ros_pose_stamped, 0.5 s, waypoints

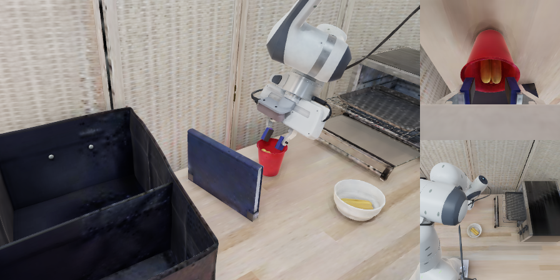R 484 -64 95, 0 50 -87, -100 1 0, 40. Camera -93 517 560, 72 -48 -50, -54 -84 3
pose: {position: {x: 0.4844, y: -0.0642, z: 0.0953}, orientation: {x: -0.681, y: 0.685, z: 0.183, w: 0.184}}
gripper: {position: 0.0401}

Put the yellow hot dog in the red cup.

pose: {position: {x: 0.4839, y: -0.0846, z: 0.1667}, orientation: {x: -0.683, y: 0.682, z: 0.186, w: 0.183}}
gripper: {position: 0.0696}
